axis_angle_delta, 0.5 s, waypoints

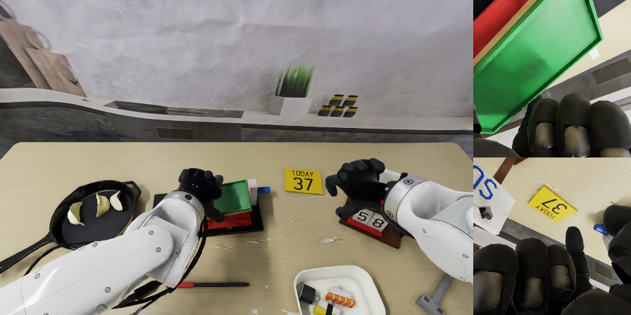R 475 -227 152, 0 26 -96, -100 0 0, 30, tips -42 -142 187, -24 -179 187, -26 -129 97, -21 -133 86, 2 -125 79. L 511 59 104, 20 -21 -96, 98 12 18, 70, tips -62 103 201, -39 192 202, -20 121 110, -9 124 99, -1 121 84. Camera 163 -12 615, 70 1 -72, 0 -100 -1

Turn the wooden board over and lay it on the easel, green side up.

right position: 0.0 0.0 0.0; rotation: -0.26 0.79 0.55 0.2; gripper: 3.0
left position: 1.0 0.0 -2.0; rotation: 0.99 -0.06 0.11 12.8; gripper: 2.8; thumb: -0.1 0.0 0.0; index: 0.0 0.0 0.0
